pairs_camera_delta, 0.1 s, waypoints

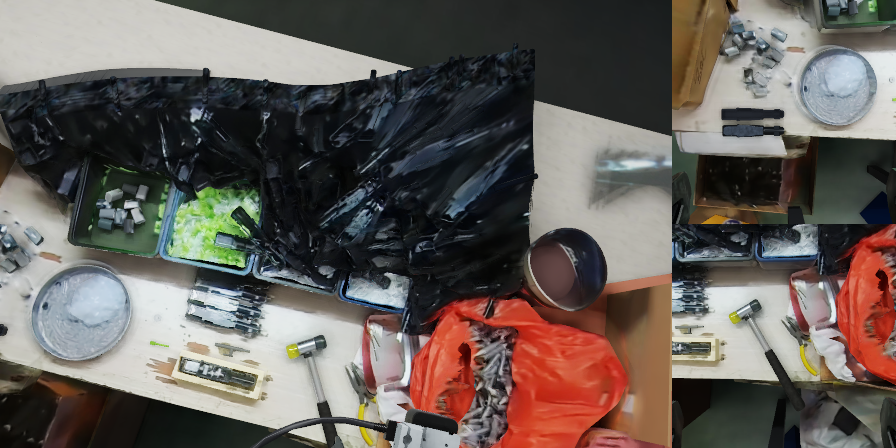R 49 242 536, -4 -22 97, 97 24 9, 98. L -484 123 502, -2 -18 98, 98 21 6, 98. Camera 890, 13 -25 -96

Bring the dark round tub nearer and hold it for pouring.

R: position x=+9 y=-3 z=+6 | L: position x=+3 y=-4 z=+9
